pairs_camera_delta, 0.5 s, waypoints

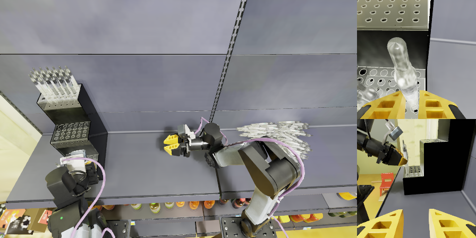R -46 103 706, -100 4 -6, -7 -77 63, 20. L -354 174 684, -20 -39 90, 98 -14 16, 10. Camera 805, 3 -62 -78

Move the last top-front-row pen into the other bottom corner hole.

R: position x=+0 y=+0 z=+0 rotation rx=+0.4 ry=+0.6 rz=+0.4 grip=-1 | L: position x=-2 y=+8 z=+12 rotation rx=-3.6 ry=+0.9 rz=-1.5 grip=-10
